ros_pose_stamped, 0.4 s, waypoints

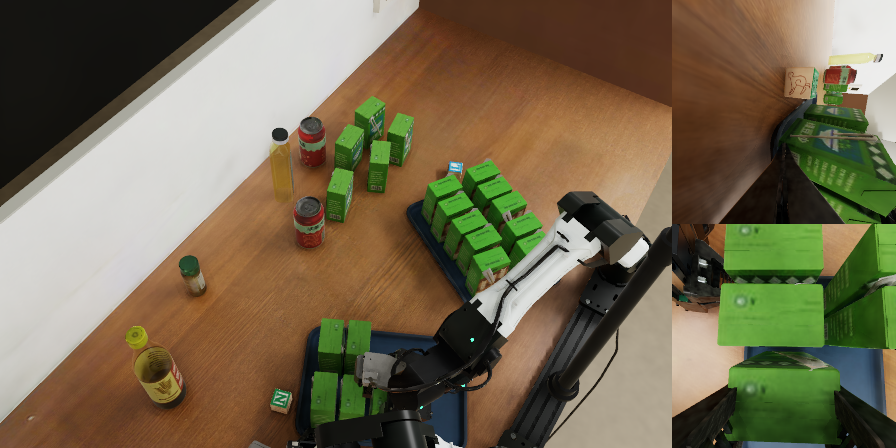R 227 233 78, 45 24 -86, 49 -87 1, 55. L 301 339 19, 46 -76 -46, 23 -40 89, 0. Camera 78 580 1101, 33 -47 -82, -82 -58 0
right_pose: {position: {x: 0.2268, y: 0.2328, z: 0.0779}, orientation: {x: -0.934, y: -0.244, z: -0.255, w: 0.061}}
right_gripper: {position: 0.0553}
left_pose: {position: {x: 0.3005, y: 0.3387, z: 0.0188}, orientation: {x: 0.824, y: 0.224, z: 0.143, w: 0.501}}
left_gripper: {position: 0.0000}

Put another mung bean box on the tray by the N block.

right_pose: {position: {x: 0.2310, y: 0.2359, z: 0.0748}, orientation: {x: -0.933, y: -0.241, z: -0.259, w: 0.059}}
right_gripper: {position: 0.0340}
left_pose: {position: {x: 0.2884, y: 0.3392, z: -0.0011}, orientation: {x: 0.847, y: 0.221, z: 0.114, w: 0.471}}
